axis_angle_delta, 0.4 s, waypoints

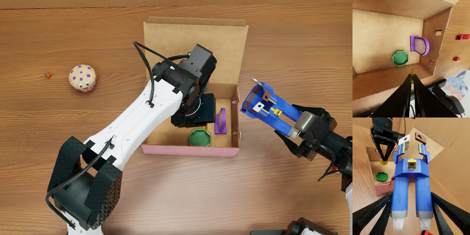R 274 -231 189, 68 64 -36, 73 -56 39, 65. L 295 -36 137, -5 -36 -93, -5 -93 36, 3. Camera 23 42 902, 35 -1 -94, -3 -100 0

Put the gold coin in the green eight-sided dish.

right position: 0.0 0.0 0.0; rotation: 0.41 -0.73 0.55 0.1; gripper: 2.4
left position: 0.1 -0.1 -1.2; rotation: -0.12 -0.99 -0.02 0.5; gripper: 0.0
